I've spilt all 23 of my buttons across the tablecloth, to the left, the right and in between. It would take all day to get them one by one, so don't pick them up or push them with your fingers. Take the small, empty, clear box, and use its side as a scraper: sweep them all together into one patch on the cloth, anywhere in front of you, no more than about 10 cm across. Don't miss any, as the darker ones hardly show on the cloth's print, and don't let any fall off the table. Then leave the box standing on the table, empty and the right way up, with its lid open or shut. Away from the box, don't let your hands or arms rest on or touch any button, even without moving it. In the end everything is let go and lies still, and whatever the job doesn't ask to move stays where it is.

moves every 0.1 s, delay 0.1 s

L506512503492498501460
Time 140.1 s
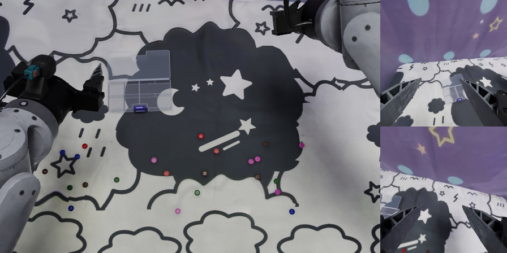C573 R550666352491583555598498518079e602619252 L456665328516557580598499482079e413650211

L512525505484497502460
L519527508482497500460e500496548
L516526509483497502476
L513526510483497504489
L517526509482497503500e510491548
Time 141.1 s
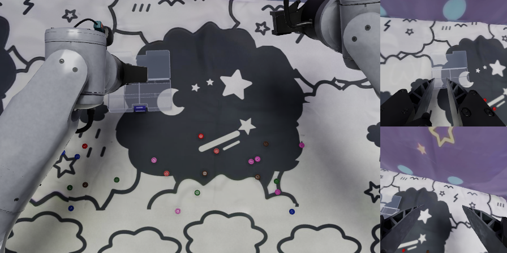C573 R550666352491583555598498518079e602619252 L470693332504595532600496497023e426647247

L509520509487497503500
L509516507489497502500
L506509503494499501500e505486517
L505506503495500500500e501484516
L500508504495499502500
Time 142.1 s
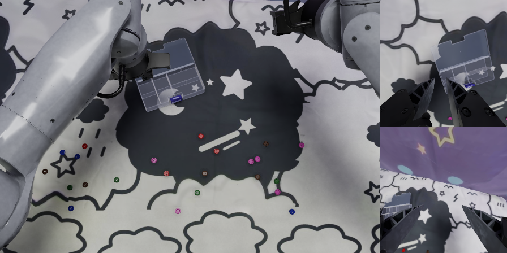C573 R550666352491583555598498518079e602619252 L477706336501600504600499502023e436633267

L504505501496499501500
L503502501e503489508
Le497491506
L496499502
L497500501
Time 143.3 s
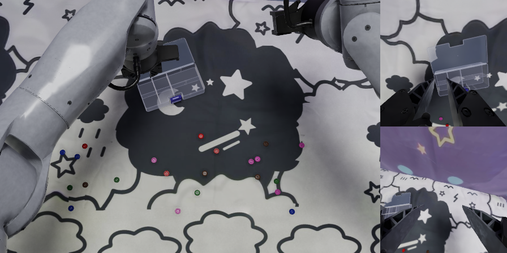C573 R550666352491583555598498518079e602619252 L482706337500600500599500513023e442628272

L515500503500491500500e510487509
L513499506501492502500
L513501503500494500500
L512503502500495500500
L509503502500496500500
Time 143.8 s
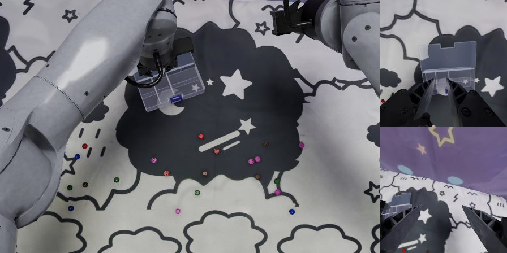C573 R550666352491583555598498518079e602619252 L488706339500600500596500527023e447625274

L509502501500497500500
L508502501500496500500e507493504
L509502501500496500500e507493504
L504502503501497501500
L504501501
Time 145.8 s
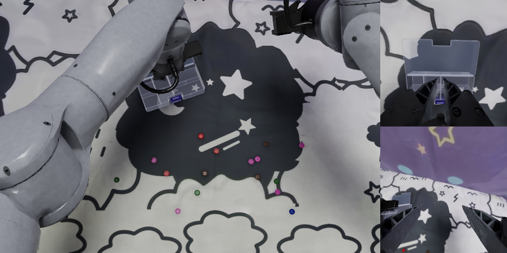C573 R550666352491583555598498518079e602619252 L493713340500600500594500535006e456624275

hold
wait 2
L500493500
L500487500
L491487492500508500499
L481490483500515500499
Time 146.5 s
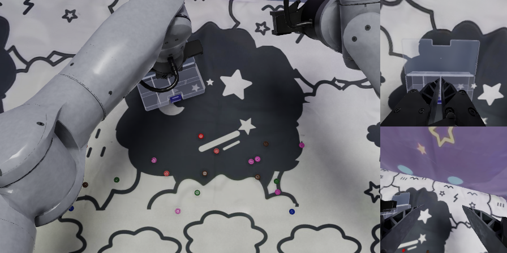C573 R550666352491583555598498518079e602619252 L492710339500600500595500532002e452624275

L472497476500516500499
L471501474500514500499
L473502474500513500499e456495491
L473501474500513500499e459490492
L470499476500513501499
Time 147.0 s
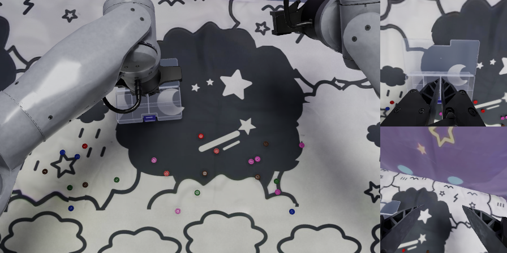C573 R550666352491583555598498518079e602619252 L481709327501600500600499507002e431625270

L472500476500512501499
L473501475500512500499
L473501473500513500499
L473501475500512501499e470486487
L474501474499512500499e471484487
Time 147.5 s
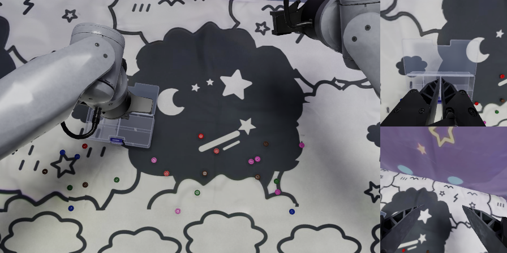C573 R550666352491583555598498518079e602619252 L468709315501600500599500484002e414622263

L471499475500513501499
L472499476500512501499
L474500473499512500499
L473501473499513500499e476483482
L473501474500512500499e478480483
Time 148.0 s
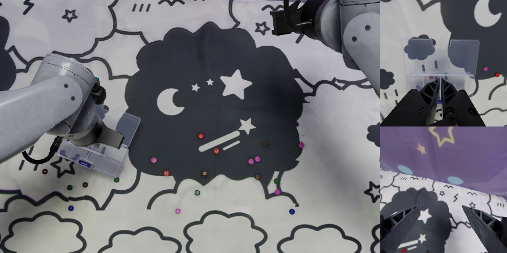C573 R550666352491583555598498518079e602619252 L456709303500600500592500461002e401616254

L471499475500512501499
L472499474500512501499
L474500474499512500499
L474500474499512500499
L474499478500511501499
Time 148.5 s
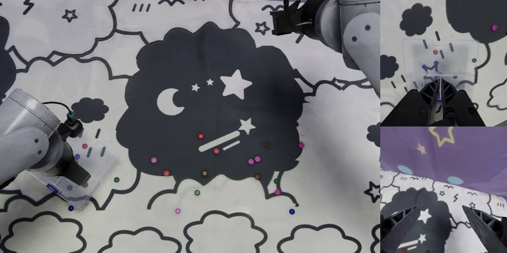C573 R550666352491583555598498518079e602619252 L443709290501600500581500441002e391607245

L479499480500509501499
L483499483500507500499
L491499490499503500499e496487497
L493502494500503500499e498488501
L493502497501506500499
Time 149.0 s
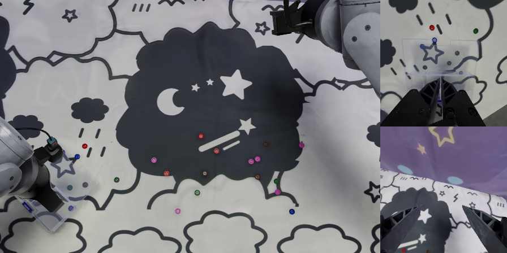C573 R550666352491583555598498518079e602619252 L434709281500600499573500431002e387601238

L493503494500506499499
L495503496501505499499
L496502496501504500499
L497502496500503500499
L497502496500503499499e500492502
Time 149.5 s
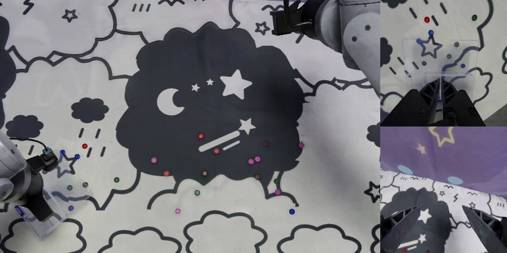C573 R550666352491583555598498518079e602619252 L431710279499600500566500424002e386599237

L496502496501503499499e500491502
L496501499
hold
hold
hold
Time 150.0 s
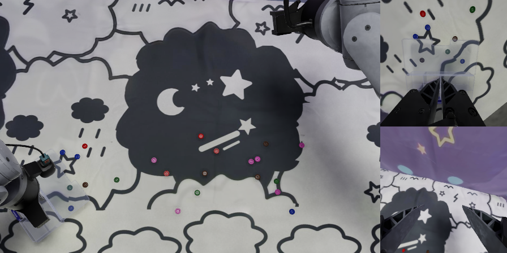C573 R550666352491583555598498518079e602619252 L430711277500600500563500422002e386597238

hold
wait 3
L503505501500501500507
L505509502
L511508505
L515503510
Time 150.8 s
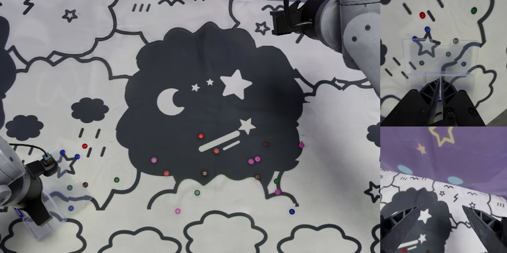C573 R550666352491583555598498518079e602619252 L431713278500600500563500422002e387597240

L523500517
L528500520e519501533
L520500514e516497527
L511500510
L507500507
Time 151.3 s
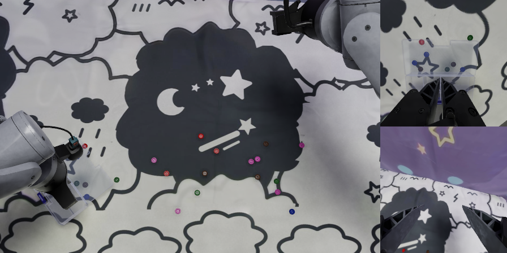C573 R550666352491583555598498518079e602619252 L441714285500600500563500422002e393598251

L505494503
L500487499e500487501
L493487501499508500500e501481504
L490490507500516500500
L489495510501518501500
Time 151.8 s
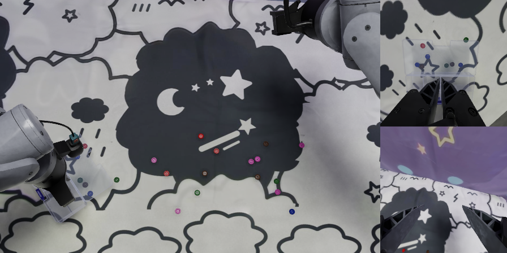C573 R550666352491583555598498518079e602619252 L440710287501600499556499417002e394593253

L490498509501517501500
L489500508500517501500
L489500508500518500500e509485511
L489500509500518500500e509486510
L488499509500518501500
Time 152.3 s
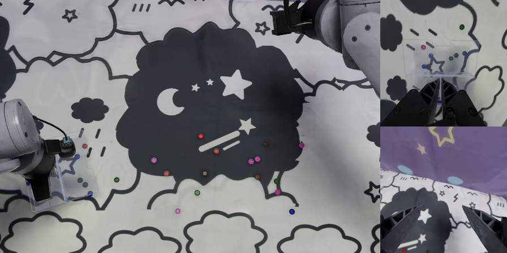C573 R550666352491583555598498518079e602619252 L435709290501600500527500404002e396587256

L488499509500518501500
L489499509500518501500
L489505509500517501500
L489510508500517501500
L495512503500510501500
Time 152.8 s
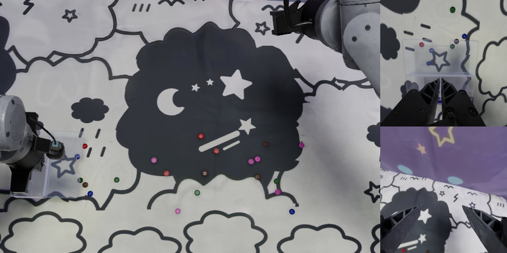C573 R550666352491583555598498518079e602619252 L430710295500600500494500400002e400583260

L503512499500503500500
L513508497
L520503497
L529501496
L535501495
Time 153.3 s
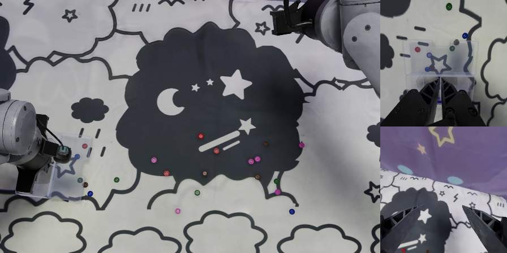C573 R550666352491583555598498518079e602619252 L434714295500600500489500401002e403586263

L539501494
L539501493e511512510
L537501493e511513509
L537501493
L538501494
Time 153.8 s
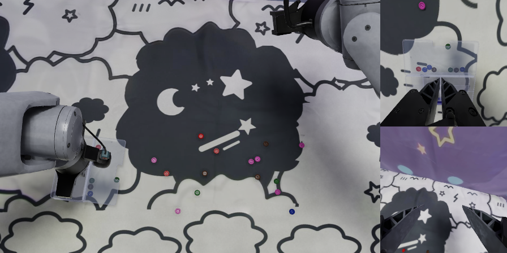C573 R550666352491583555598498518079e602619252 L451714293500600500489500401002e408590268

L537501494
L538501493
L538501493
L537501493
L536500494
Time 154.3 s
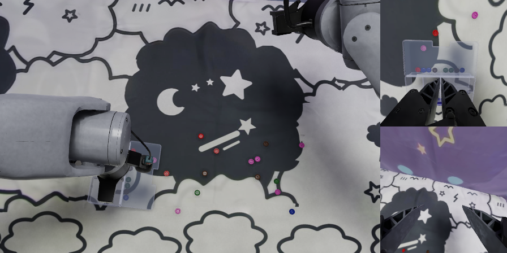C573 R550666352491583555598498518079e602619252 L469714291500600500489500401002e417594274

L536500495
L533501495
L522501496
L518501496e519498507
L516501497e520495508
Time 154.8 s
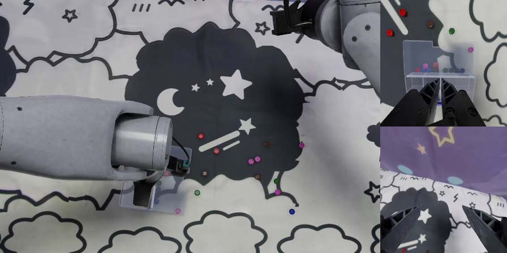C573 R550666352491583555598498518079e602619252 L483714289501600500489500401002e426599278

L516500498
L512500498
L510500498
L508500498e514495504
L505500499e515491505
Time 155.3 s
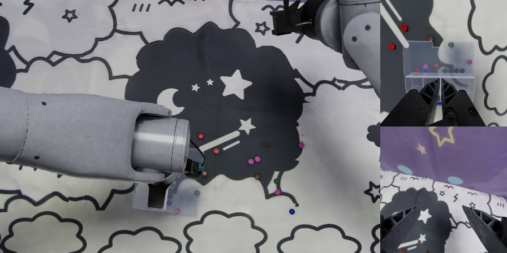C573 R550666352491583555598498518079e602619252 L489714288501600500489500401002e432598280

L505500500
L506500500
L508500499
L506500498e513494503
L502500498e511493503
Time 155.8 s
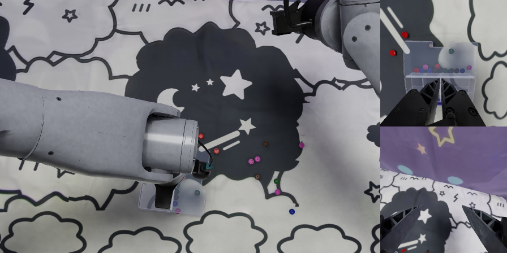C573 R550666352491583555598498518079e602619252 L492714288501600500489500401002e436596281

hold
hold
hold
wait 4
R491506491497493497460 L501500500500500500514
R482512481495486495460 L500500500500500500508
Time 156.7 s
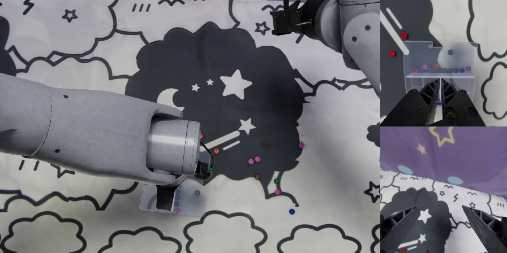C573 R550667351491584554598498519072e602618253 L493714288500600500488500401004e439593282

R476515477494483495460 L500487501500500500516
R477514477494483494475e502484507 L500473501500500500511e501473500
R477514477495485495488e502482509 L488474511500500500540e495469498
R481511479496487495500 L477483521501501498540
R481512479496489495500 L470489524501499498540
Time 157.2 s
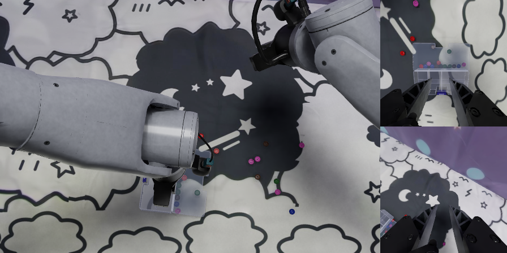C573 R539675340486590542589492545023e602614255 L491706290502600499487499401044e437586282

R478514478496488495500 L470488523500499498525
R476514477496487496500 L471488523500499498513
R477512478497488496500 L471488525500499498500
R477512478497488496500 L471488524500499498500
R476514477496488496500e490488515 L470488525501499498500
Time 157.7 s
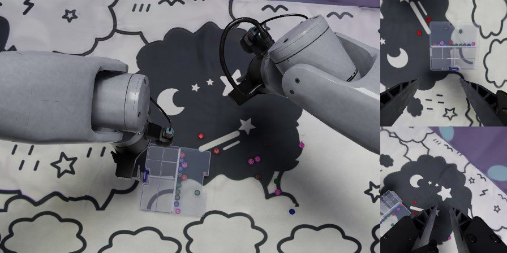C573 R529682328485593533577490563023e600611259 L477701300506600498487499401078e428578278

R477513478496488496500e488487516 L471489524501499498500
R477512479496488495500 L471489524500499498500
R476513478496488495500 L470488524500499498500
R476514477496488496500 L470488525501498498500
R477514477496487496500 L471488524500498498500e483500491
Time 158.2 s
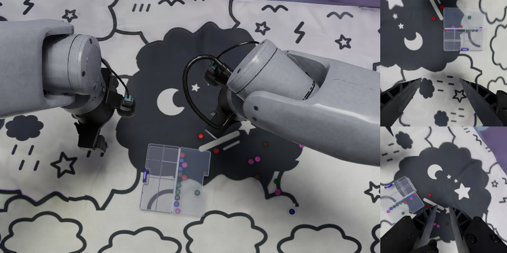C573 R518690316487597523562490578023e594607266 L463695311511599498487499401078e421574274

R476514477496487496500 L471488524500499498500e485502492
R477514478496488496500 L473489524501499497500
R477514478496488496500 L471489523500499497500
R477514478496488495500e472489518 L470489523
R477514478497488495500e469489518 L470489524501499498500
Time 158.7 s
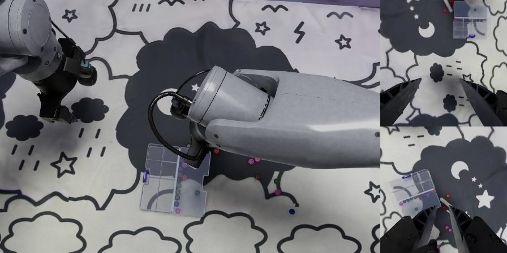C573 R508697304490599512544493590023e584605273 L450689322515599497488499401078e415574271

R477512479496485495500 L472490522500499497500
R479512480495485495500 L472491520500499497500
R486508488497490496500 L481494514
R488507489498492497500e473483510 L491498506
R489507490498493498500e472481510 L498500501
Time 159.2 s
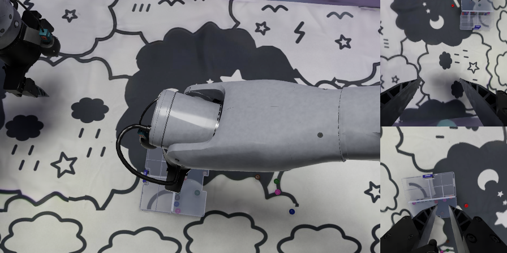C573 R499703294496600504524498597023e570602280 L439685330519598498488500401078e414576270

R490505493500493497500
R492504494500495498500
R493504493499496499500e480488504
R495504494498497499500e479484504
R497502498500497498500
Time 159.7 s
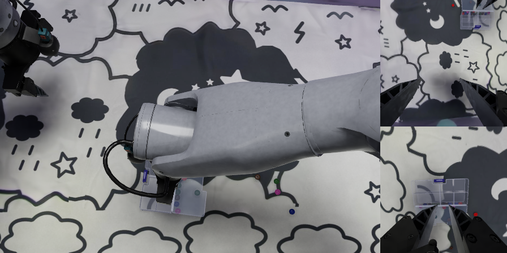C573 R494706290498600500516500599023e560596282 L438685331519598498488500401078e414576270

R496502498500497498500
R496503496e481488502
R495503495500498499500e478484502
R498501500501497499500
hold
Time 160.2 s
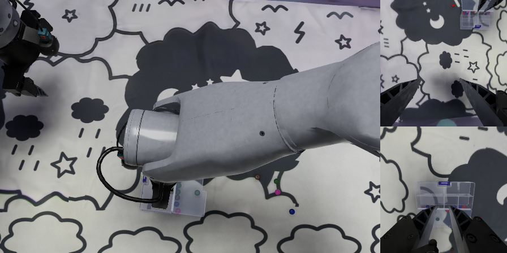C573 R492707288500600500512500599023e552591283 L438685331519598498488500401078e414576270

hold
hold
hold
R500505501
R499510501
R499515498e486502500
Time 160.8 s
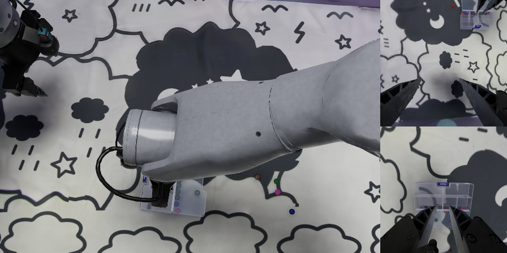C573 R492708289500600501511500599023e550591283 L438685331519598498488500401078e414576270

R499517497e483501500
R501510499500499499477
R500503500500500499477
R500501499500500500489
hold
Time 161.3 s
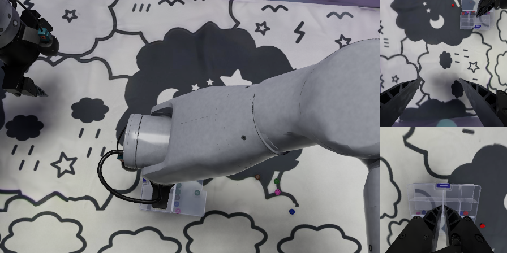C573 R492713289500600500511500599002e546591283 L438685331519598498488500401078e414576270

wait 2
R501495499
R501489499
R511486496500493500498
R522488493500485500498e506474499
R531494488500482499498e507474498
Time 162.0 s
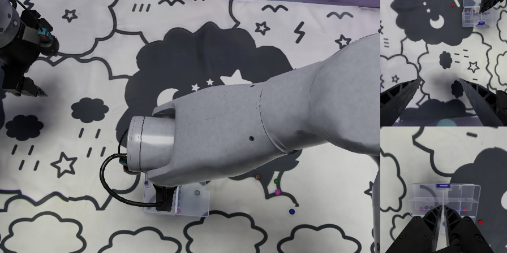C573 R495710286499600500504500600002e548588283 L438685331519598498488500401078e414576270

R533496490501482499498
R532498487500483500498
R532498488500483500498
R532498487500482499498
R533498488500482499498
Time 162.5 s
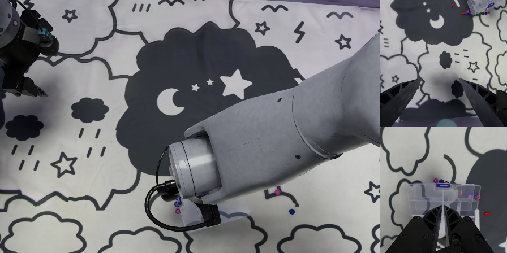C573 R510709280499600500471500596002e552578282 L438685331519598498488500401078e414576270

R532498487500483499498
R533498488500483499498
R532499487500482500498
R532499488500483500498
R532498487500483499498
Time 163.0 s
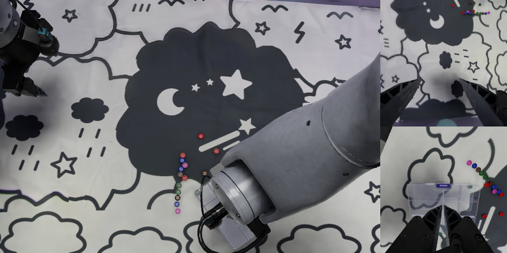C573 R525709273499600500441500580002e554572281 L438685331519598498488500401078e414576270

R532498488500483499498
R529499488500484499498e504493498
R525499491500486499498e504495498
R520499492500489500498
R511499497500495500498
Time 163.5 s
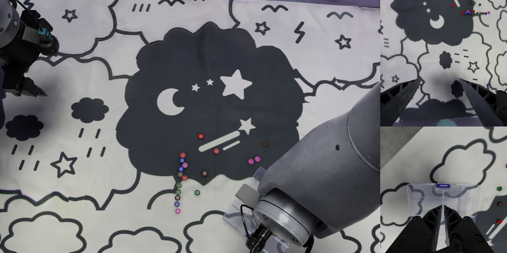C573 R539709267500600500420500560002e555569280 L438685331519598498488500401078e414576270

R509501497500496500498
R508503498500494500498
R510503496500494499498
R507503496500495500498
R507503496500496500498
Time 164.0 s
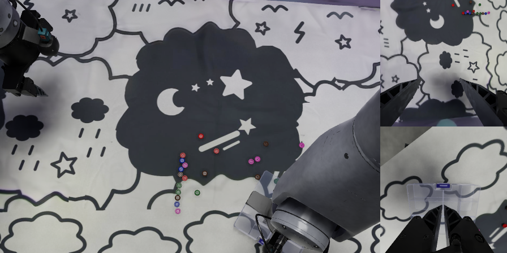C573 R544710266500600500415500552002e554569280 L438685331519598498488500401078e414576270

R506503496500497500498
R506503496500496500498
R506502497500496500498
R504501498
hold
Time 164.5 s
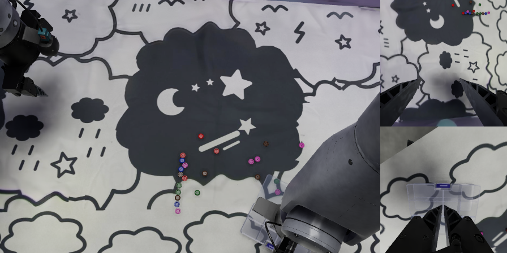C573 R547711265500600500412500547002e554570280 L438685331519598498488500401078e414576270

hold
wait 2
R502505501500499500507
R503510503
R506508511
R508503517
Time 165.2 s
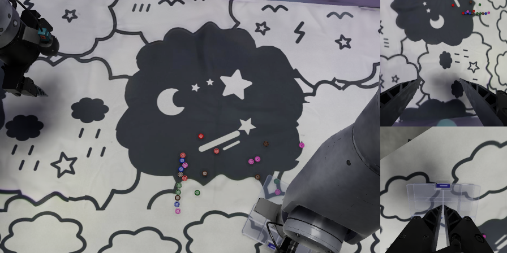C573 R548713265499600500411500546002e554572281 L438685331519598498488500401078e414576270

R515501528
R520500537
R517499534
R516499533
R517499534
